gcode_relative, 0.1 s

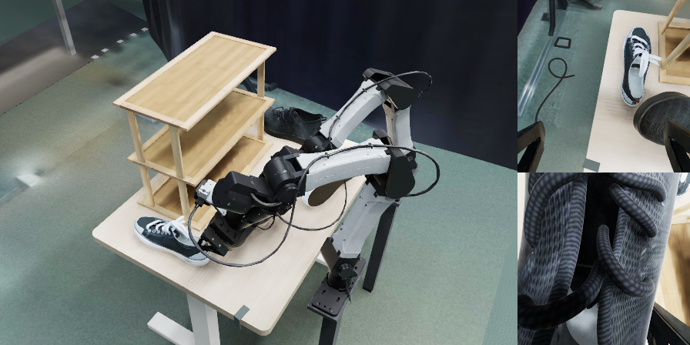R 279 165 87, 52 41 -75, 85 -16 50, 67. L 258 413 253, 68 12 -72, 18 -98 1, 98. Camera -190 950 1048, 38 -63 -67, -85 -52 0

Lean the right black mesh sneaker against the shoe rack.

T1 G91 G1 X-0.5 Y1.5 Z2.7 A0.7 B0.0 C-0.3 S26.0
